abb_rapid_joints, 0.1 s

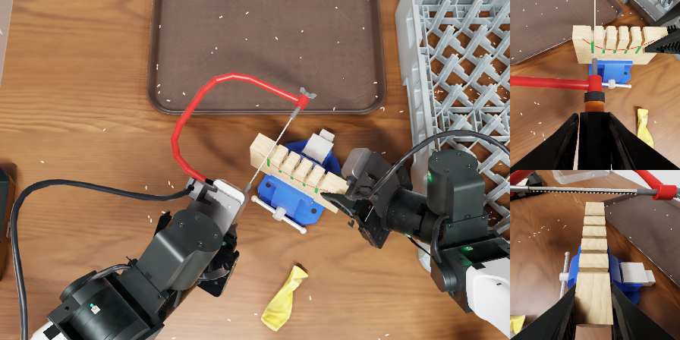R joints 14 75 21 16 -39 -26, 276 -79 115, 46 75 -47, 86 -52 1, 27. L joints -46 50 34 -30 -9 -11, 211 77 164, 60 -37 -71, -51 -86 1, 24. Camera 27 29 897, 34 1 -94, 0 -100 -1
T_ROB_R: MoveAbsJ [14.3,75.1,21.4,16.1,-39.2,-25.8], vmax, fine, tool0;
T_ROB_R: g_MoveTo 26.7;
T_ROB_L: MoveAbsJ [-46.3,50.3,33.8,-29.9,-9.1,-11.5], vmax, fine, tool0;
T_ROB_L: g_MoveTo 24.4;

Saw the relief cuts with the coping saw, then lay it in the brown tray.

T_ROB_R: g_MoveTo 0.0;
T_ROB_L: MoveAbsJ [-45.6,47.9,32.3,-30.7,-7.9,-10.4], vmax, fine, tool0;
T_ROB_L: g_MoveTo 0.0;
